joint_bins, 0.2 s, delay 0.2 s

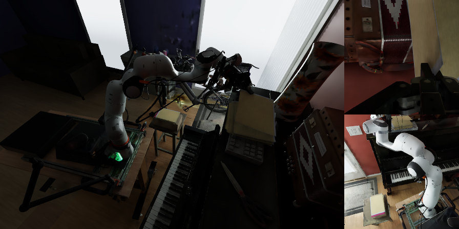R joints 35 16 -12 -74 -76 106 -3, 93 -739 679, -76 -63 -19, 14 14 -98, 4. Camera -556 -518 1102, 69 17 -70, 23 -97 0

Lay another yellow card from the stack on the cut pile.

124 134 129 145 150 126 89 87
